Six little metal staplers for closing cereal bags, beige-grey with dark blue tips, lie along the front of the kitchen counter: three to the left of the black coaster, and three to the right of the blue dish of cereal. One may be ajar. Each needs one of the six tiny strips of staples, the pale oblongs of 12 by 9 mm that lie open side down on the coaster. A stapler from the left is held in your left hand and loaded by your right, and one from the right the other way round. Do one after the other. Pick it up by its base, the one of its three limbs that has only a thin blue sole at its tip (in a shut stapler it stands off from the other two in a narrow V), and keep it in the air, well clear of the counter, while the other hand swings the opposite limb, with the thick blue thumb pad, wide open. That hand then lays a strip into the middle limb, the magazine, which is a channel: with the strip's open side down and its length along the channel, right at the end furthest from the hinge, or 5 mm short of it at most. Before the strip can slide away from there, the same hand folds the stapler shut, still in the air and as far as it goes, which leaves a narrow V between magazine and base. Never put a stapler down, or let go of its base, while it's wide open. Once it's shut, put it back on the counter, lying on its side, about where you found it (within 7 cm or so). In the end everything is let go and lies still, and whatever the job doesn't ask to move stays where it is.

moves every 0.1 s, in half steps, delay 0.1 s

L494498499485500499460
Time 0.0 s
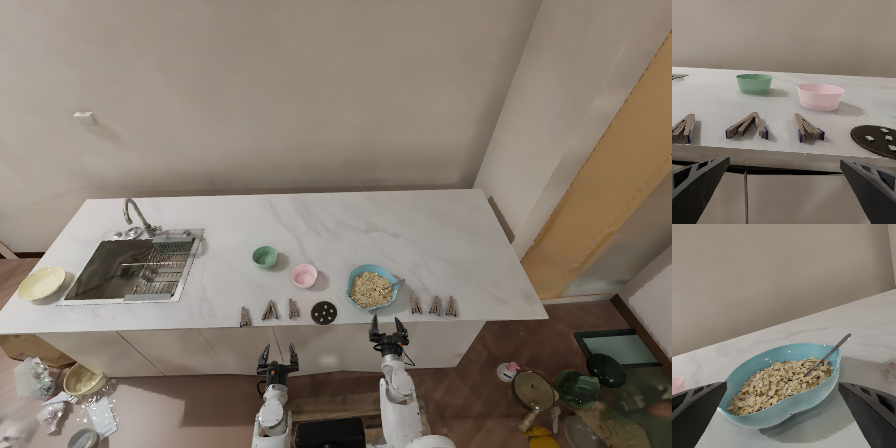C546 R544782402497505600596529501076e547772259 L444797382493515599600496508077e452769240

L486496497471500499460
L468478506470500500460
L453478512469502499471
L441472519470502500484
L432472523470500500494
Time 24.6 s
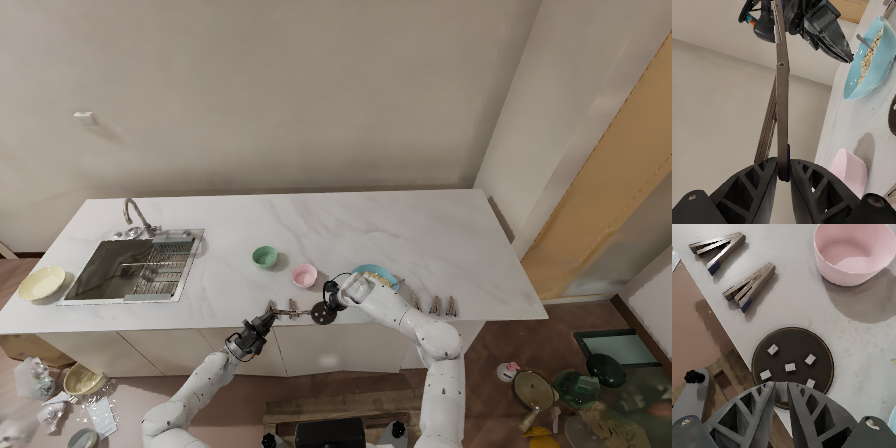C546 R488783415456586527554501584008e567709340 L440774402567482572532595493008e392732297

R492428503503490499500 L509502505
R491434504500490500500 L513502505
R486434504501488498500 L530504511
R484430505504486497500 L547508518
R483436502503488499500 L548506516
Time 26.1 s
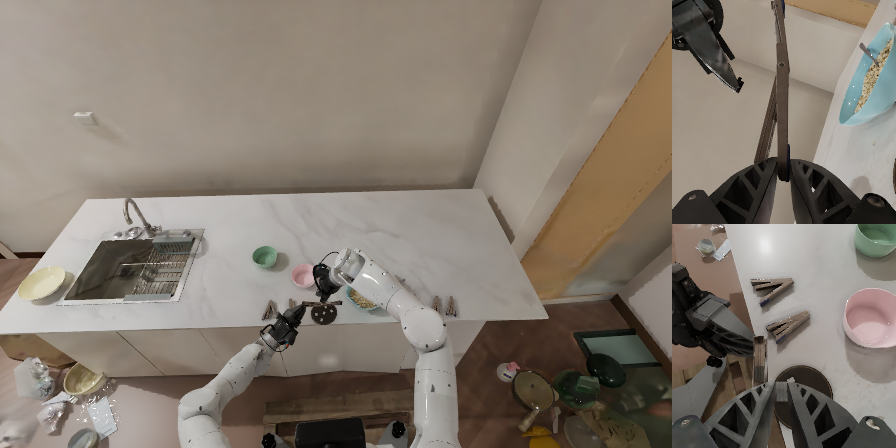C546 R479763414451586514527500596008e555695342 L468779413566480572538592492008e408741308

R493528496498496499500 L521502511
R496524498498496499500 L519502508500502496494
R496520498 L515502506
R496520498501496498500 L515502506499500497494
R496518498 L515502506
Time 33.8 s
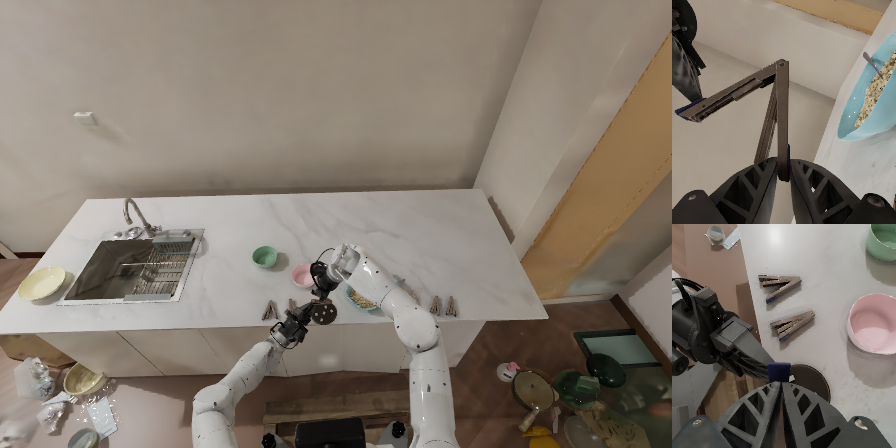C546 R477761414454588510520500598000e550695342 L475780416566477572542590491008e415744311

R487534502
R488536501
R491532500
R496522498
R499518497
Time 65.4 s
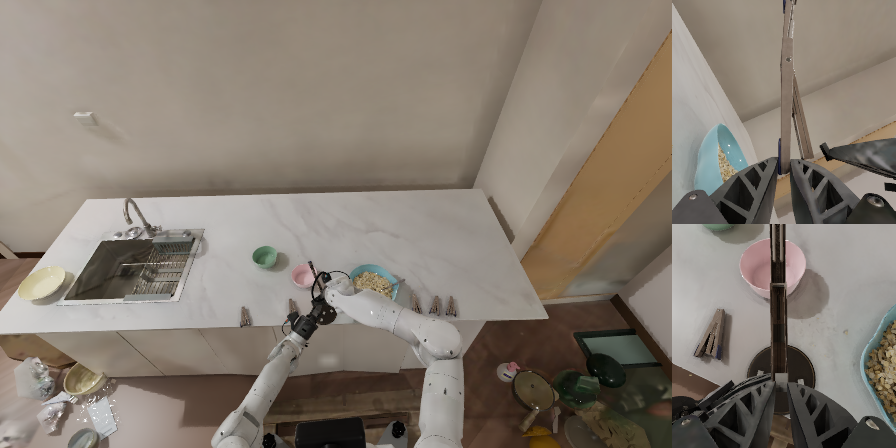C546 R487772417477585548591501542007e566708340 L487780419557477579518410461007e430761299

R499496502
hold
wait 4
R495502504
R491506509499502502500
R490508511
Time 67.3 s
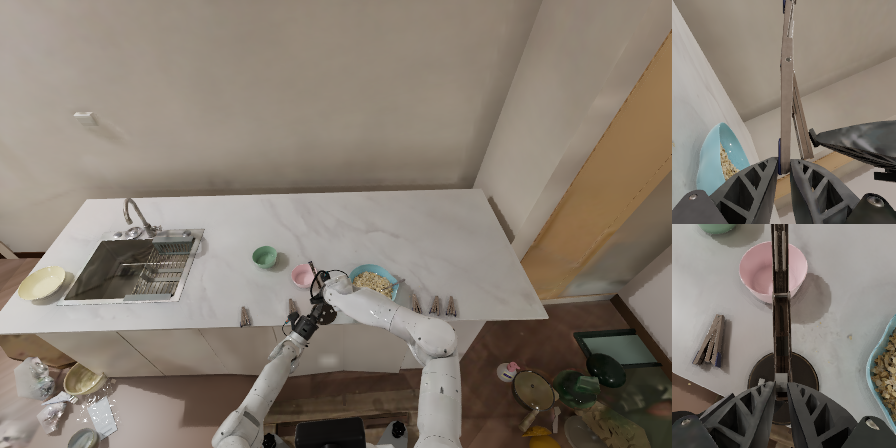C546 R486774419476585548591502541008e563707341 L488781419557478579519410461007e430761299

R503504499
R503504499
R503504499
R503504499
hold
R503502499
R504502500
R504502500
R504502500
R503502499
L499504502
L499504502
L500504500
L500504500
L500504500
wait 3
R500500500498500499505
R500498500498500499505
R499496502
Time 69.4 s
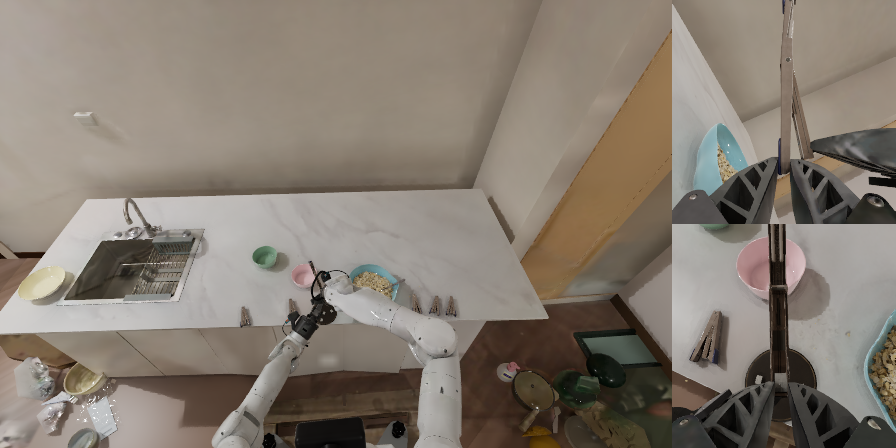C546 R487774419477585547591501541010e563707341 L488780419557477579518410461007e430761299

R497496501
R498486499
R500478496
R500470496502500501520
R502468496502500501520
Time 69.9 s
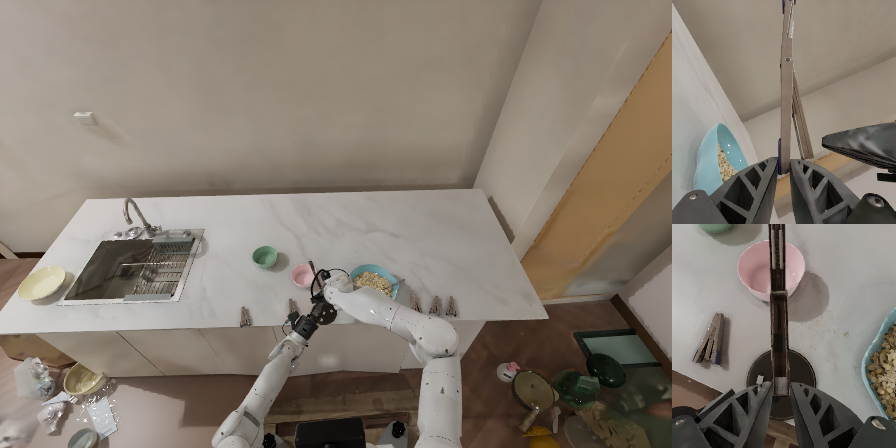C546 R486772419477585547591502541016e563706341 L488780419557477579518410461007e430761299

R503480499500500500511
R502492501
hold
hold
R489488526505500503500
R475478552511500506500
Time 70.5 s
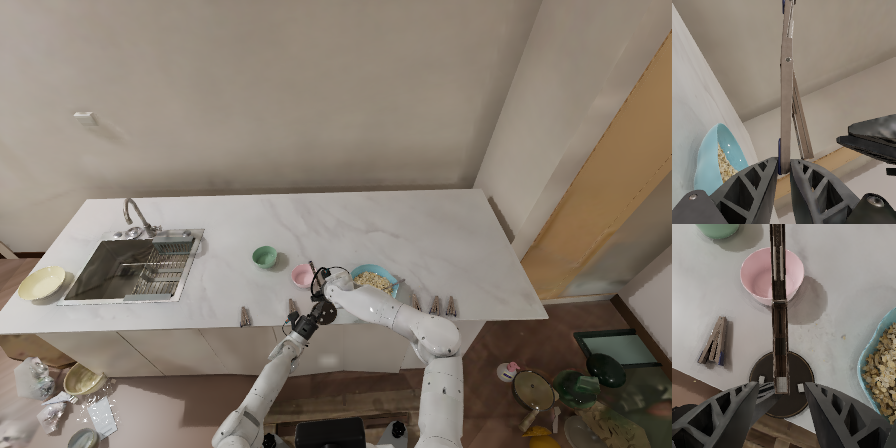C546 R486768419477585548591502541031e564704341 L488780419557477579518410461007e430761299

R475478552513500505500
R471480550513498505500
R469478558515498506500
R475482552513500505500
R471484550515500506500
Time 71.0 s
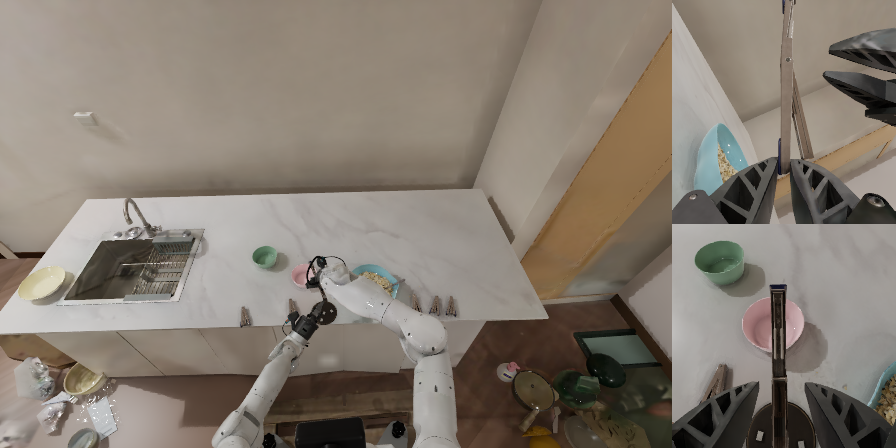C546 R480763434472577558591502542031e555704342 L488780419557477579518410461007e430761299

R467484559519498508500
R471490550514498507500
R475502543519500508500
R475506548527500509500
R480522530515498506500
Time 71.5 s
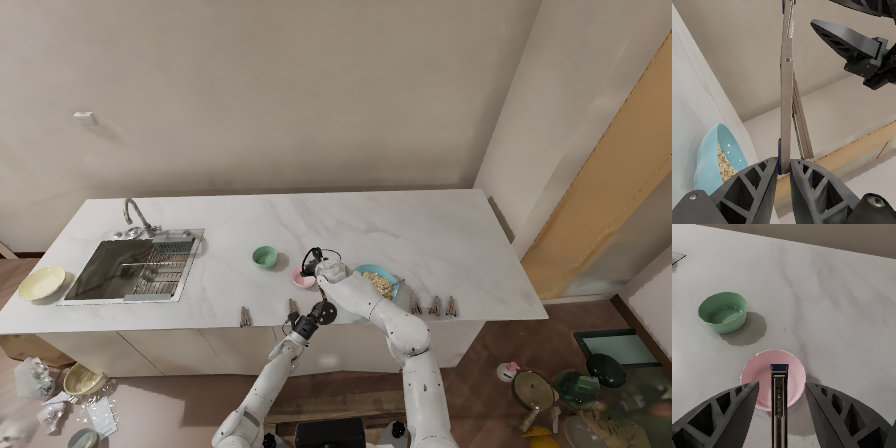C546 R473758448466562570590501543031e546706342 L488780419557477579518410461007e430761299

R489526517
R491520513
R491516513
R493512505500500500479
R496508500500500500479
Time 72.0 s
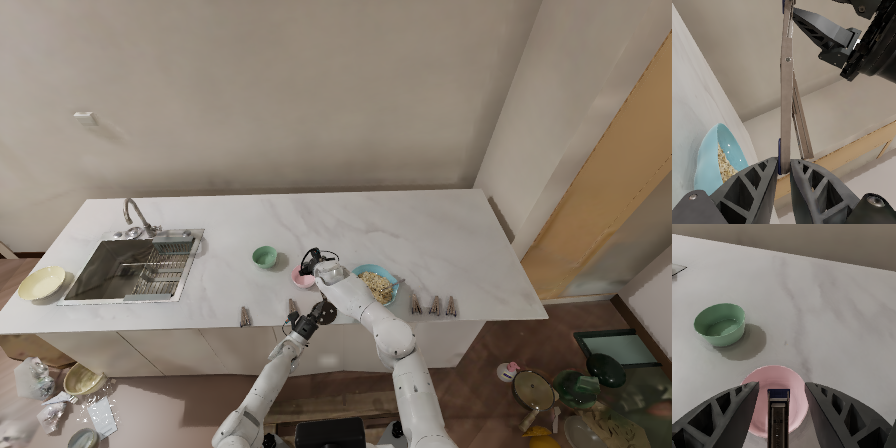C546 R471762453465559573590501543026e538710342 L488780419557477579518410461007e430761299

R498506499498500499489
R497504501498500499495
R506476485495500497495
R514448469491500495495
R521438455489498494505 L497498501
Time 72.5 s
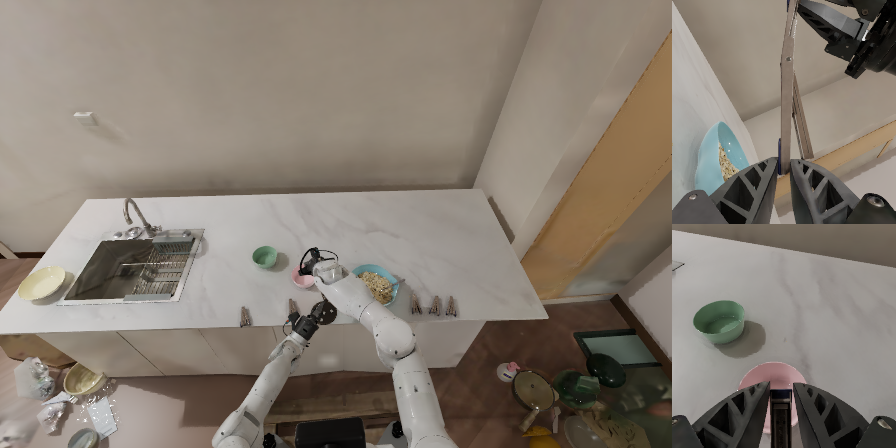C546 R471760451466562571591501542016e540709342 L488780419557477579518410461007e430761299

R531446446489498494500e578480502 L496496503
R533464441489498494500e576494497 L496498503
R537482438488500496500
R527496458490500497500
R527504458491498495500
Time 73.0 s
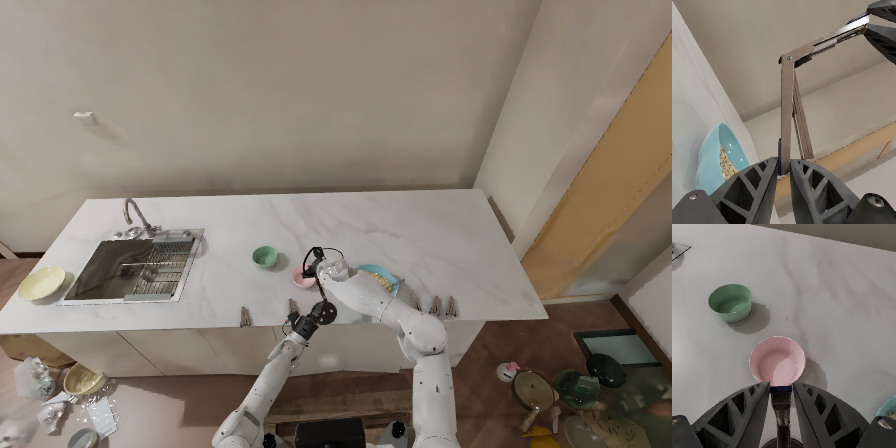C546 R477750437468570564590501543016e556704342 L488780419557477579518410461007e430761299

R533512445489500494500
R527512458493500496500
R525524461493500496500
R529536450489500494500
R519528460491498495500
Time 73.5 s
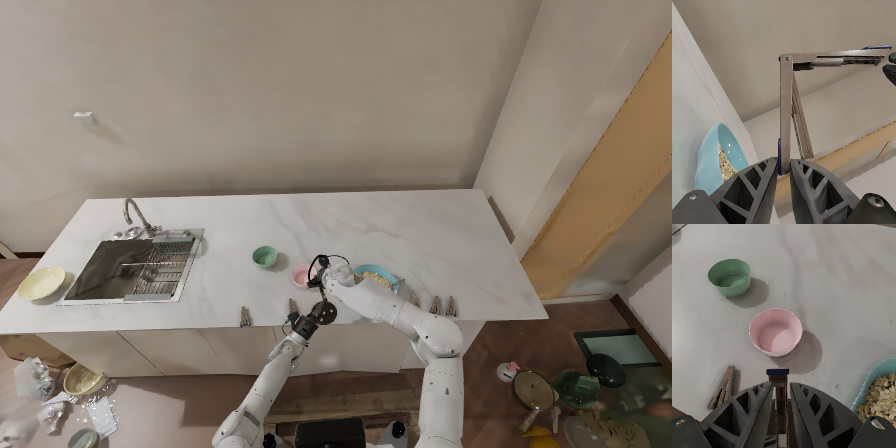C546 R483753426471575559590501543011e565704341 L488780419557477579518410461007e430761299

R518536466491498495500
R500500500500500500500
R500500500500500500500
hold
R501504494
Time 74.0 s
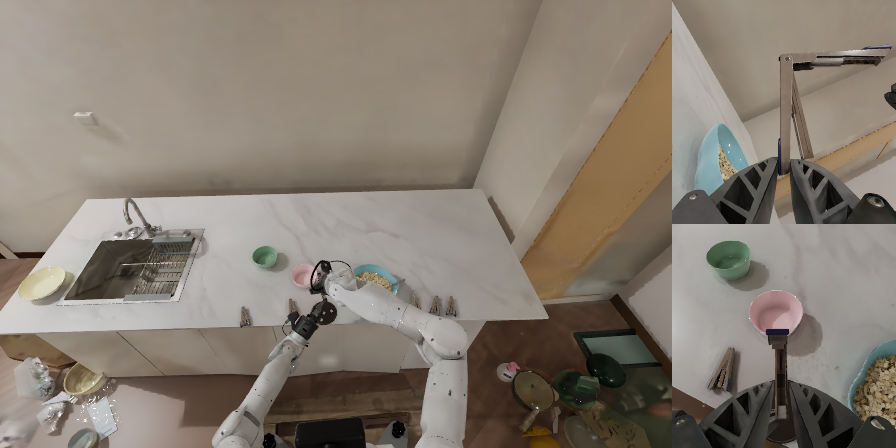C546 R485755422472577557590501543011e568705340 L488780419557477579518410461007e430761299

R501504498
R501504498
hold
R496482507496500498490
R489460517493498496490
R479446536496498495500
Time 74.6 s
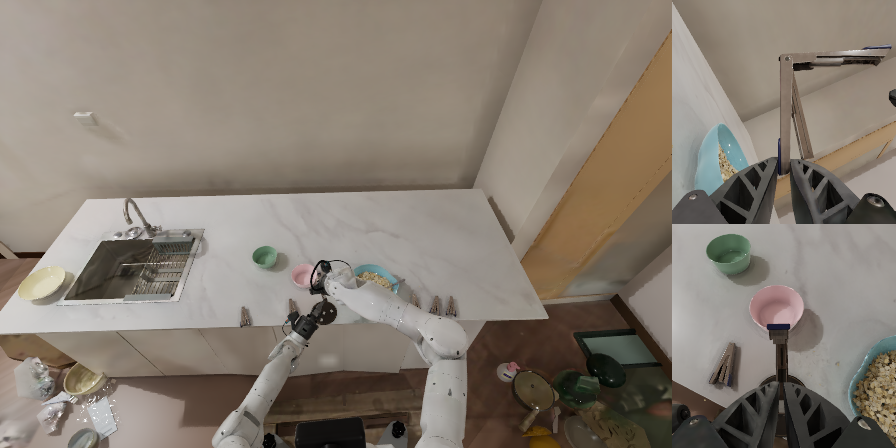C546 R485754422473580554590501544001e566704340 L488780419557477579518410461007e430761299

R471452543497498496500
R466472548496498495500
R466484552494498495500e401464507
R475514534492498494500e416474501
R485526519495498493500
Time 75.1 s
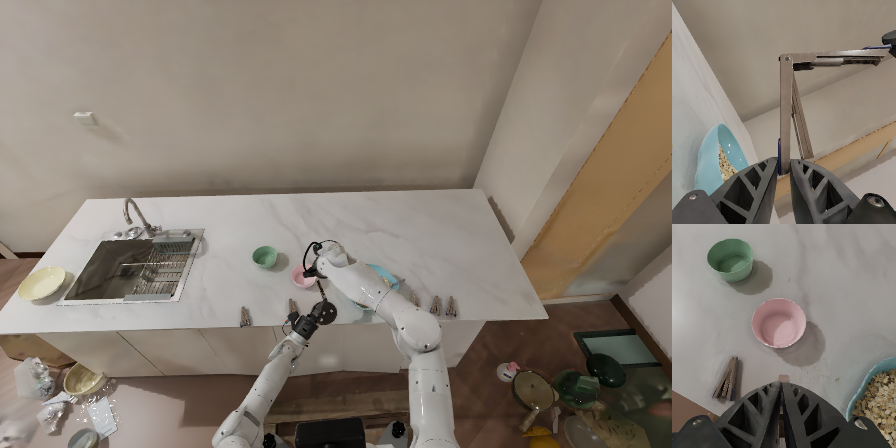C546 R479749433475584548589501545000e551697343 L488780419557477579518410461007e430761299

R505528482496498495500
R520524454
R531528446
R536538449e574496492
R529546457e558496492
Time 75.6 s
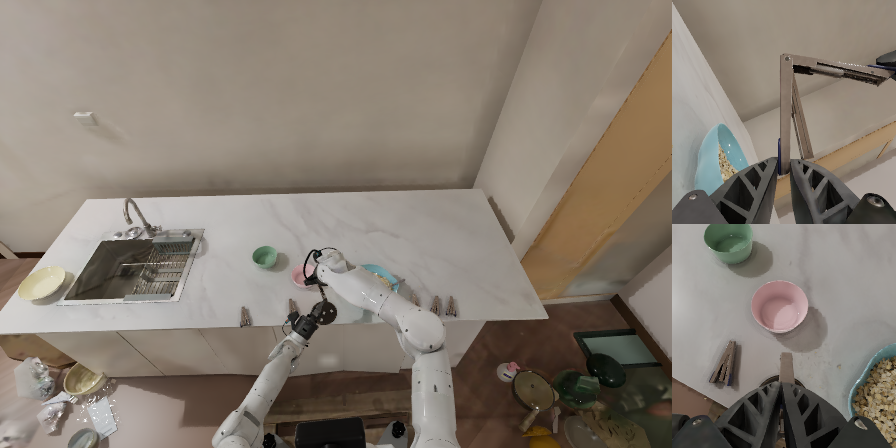C546 R482756425477586546589499546000e554698342 L488780419557477579518410461007e430761299

R527540469
R516524483
R511528488
R506530492
R507534490
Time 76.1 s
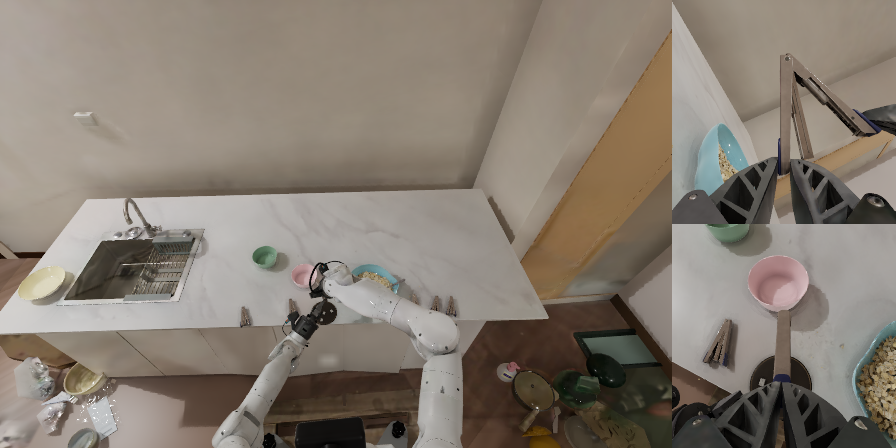C546 R486764420477586546589499546000e562699341 L488780419557477579518410461007e430761299

R505526491
R503522495e503496499
R501518498e498494499
R500510500
R497510501
